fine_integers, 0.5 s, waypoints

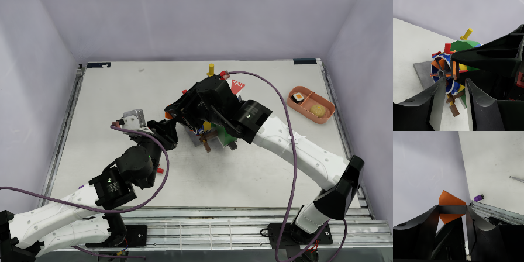R 276 92 329, 59 63 -51, -22 -48 -85, 36. L 244 111 329, 99 -15 0, -13 -86 49, 27. Camera -165 18 971, 51 2 -86, -1 -100 -2
27637,9229,32943,-20621,6166,-5426,3637,24397,11125,32901,19112,3512,18342,2716

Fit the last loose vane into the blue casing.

27645,9428,33131,-20529,6112,-5375,0,24346,11260,32795,19168,3570,18395,2786
